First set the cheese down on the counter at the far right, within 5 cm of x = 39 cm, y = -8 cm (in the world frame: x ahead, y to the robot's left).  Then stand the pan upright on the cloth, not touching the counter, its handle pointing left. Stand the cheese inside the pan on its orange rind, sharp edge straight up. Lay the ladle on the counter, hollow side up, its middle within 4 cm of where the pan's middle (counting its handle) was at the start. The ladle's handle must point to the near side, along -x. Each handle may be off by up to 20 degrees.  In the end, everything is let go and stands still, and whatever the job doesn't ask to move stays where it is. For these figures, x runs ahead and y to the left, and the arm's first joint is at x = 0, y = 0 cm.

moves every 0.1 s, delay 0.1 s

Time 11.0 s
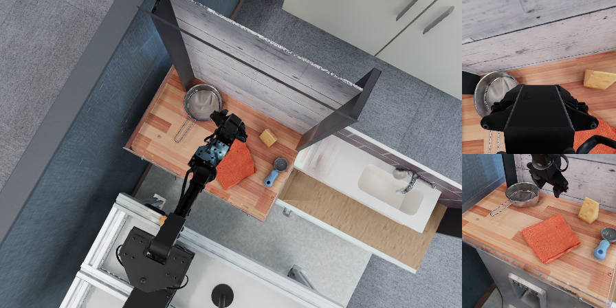C585 R501708287514588546420482557036

R489505509486496509500
R492505505490498506500
R494505503490497505500
R494506502488497506500
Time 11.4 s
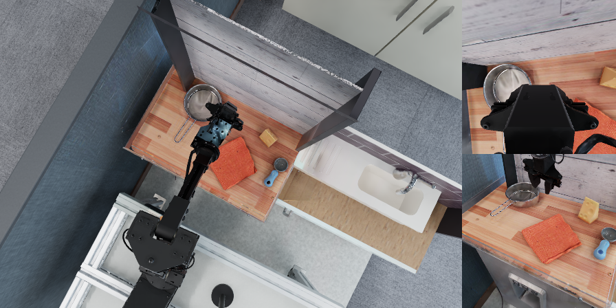C585 R497710291501595532418483555030

R495505503489498506500
R497503501493499504500
R498504500493499503500
R497506499489499505500
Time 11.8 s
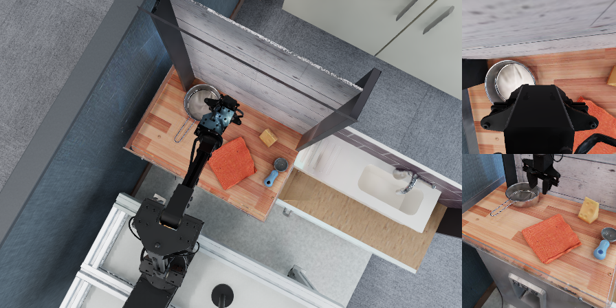C585 R495711292493598519417484554030

R497508500488499505500
R499505499493500503500
R499503498497500501500
R500500498
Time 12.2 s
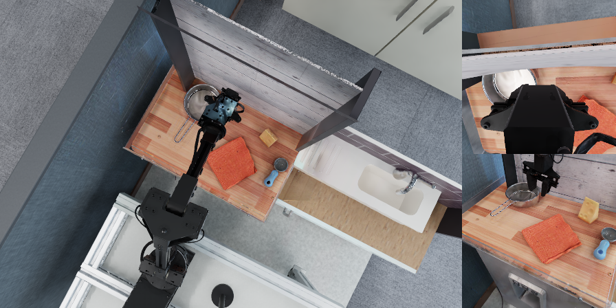C585 R495713292489599510417485554030

R500500498
R500500498
R499500498
hold
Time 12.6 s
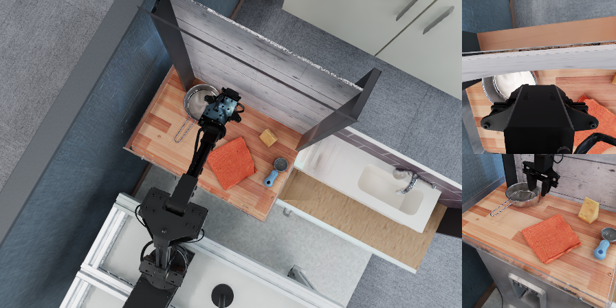C585 R495713292489599509417486554030

hold
hold
hold
R496508500500502500500
R491517501
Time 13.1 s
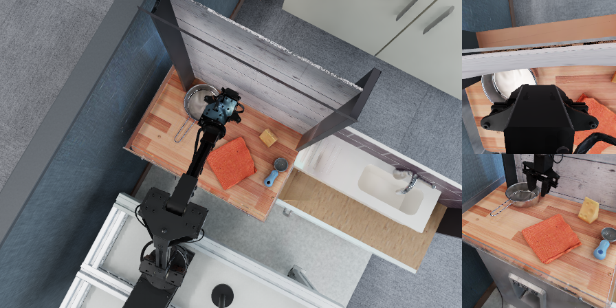C585 R494713292489599508417486555030

R493519500
R496519499
R499514499
R500511499
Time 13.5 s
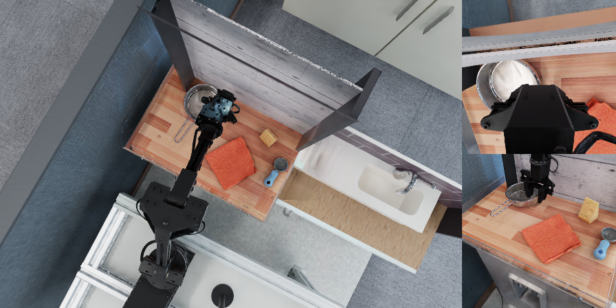C585 R492719293489599507418486555030

R499507499500501500470
R500503499500501500470
R500501500501500500485
R500502499500500501495
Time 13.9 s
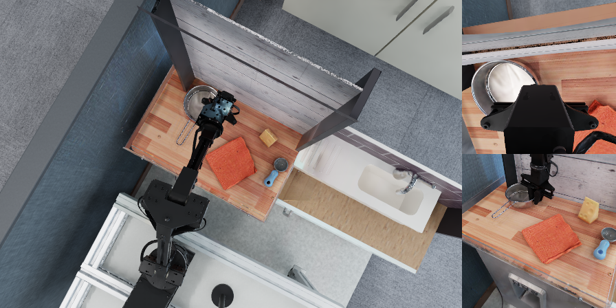C585 R492721292489599507418487556006

R500501500500500501495
R500501499500500500495
R500495499
R500489499
R501480498
R501474496
R501479499
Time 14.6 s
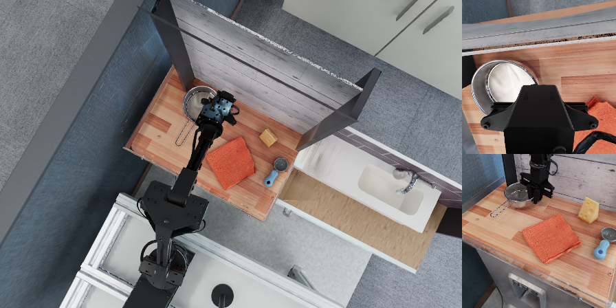C585 R492717291488599506418487555006

R501490500
R500497500
R500497499
R500497499
R500497499
R499498500
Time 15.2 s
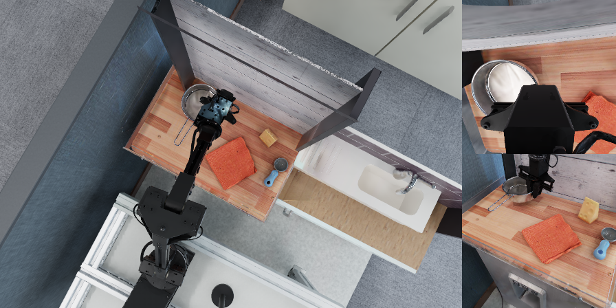C585 R492715292488599507418486555006

hold
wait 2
R500495498500508500495
R500489497501515500495
R502489492501517500495
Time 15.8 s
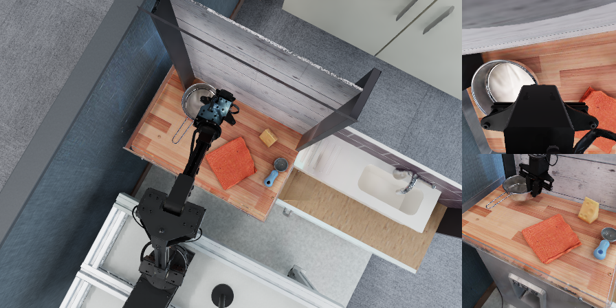C585 R491713291489599508425486564006

R502491488501518499495
R502495484500518499495
R504495482501519499495
R504496480502519499495
